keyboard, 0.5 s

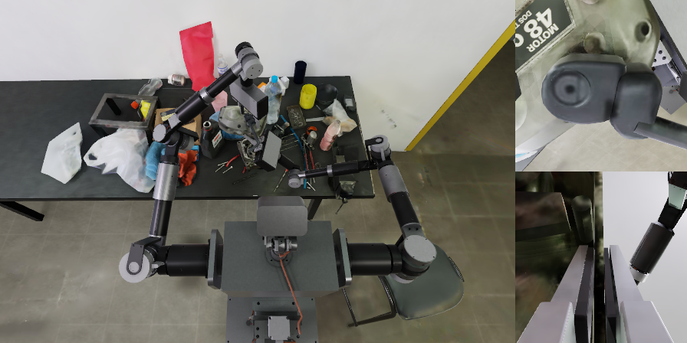R -60 898 625, -70 -69 16, -21 -1 -98, 4. L -45 824 649, 1 100 0, 65 0 -76, 82. Camera 1261, -2 89 46, 100 2 0

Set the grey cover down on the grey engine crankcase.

R> x4 L> f5 x6
